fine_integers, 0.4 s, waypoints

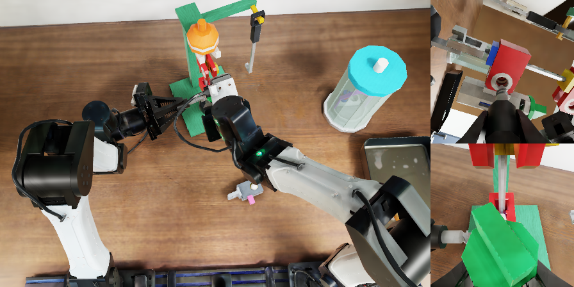R 382 -3 169, 82 28 -50, 33 -94 2, 33. L 389 82 147, 33 -94 1, 35 14 93, 22. Camera -1 5 890, 36 0 -93, -4 -100 -1
38159,-297,16887,-25620,-4552,-14769,3333,38925,8196,14652,14553,5544,-375,2221

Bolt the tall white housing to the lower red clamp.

38146,-279,16890,-25617,-4555,-14768,0,39107,8257,14573,14521,5689,-329,0
